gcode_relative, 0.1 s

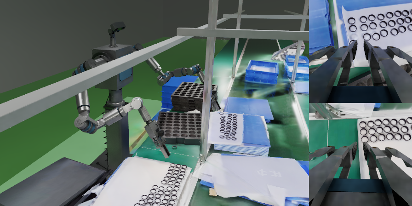R 530 -398 72, 52 -4 -85, -8 -100 -1, 18. L 736 307 137, 54 -9 -84, -16 -99 1, 18. Camera 930 -1745 909, -31 89 -34, 94 33 0

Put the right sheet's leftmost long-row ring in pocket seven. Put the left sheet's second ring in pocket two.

T1 G91 G1 X3.8 Y-0.2 Z-1.3 A-0.1 B-0.5 C0.1 S17.5
T2 G91 G1 X3.4 Y-1.4 Z-3.4 A0.0 B0.0 C0.0 S17.7
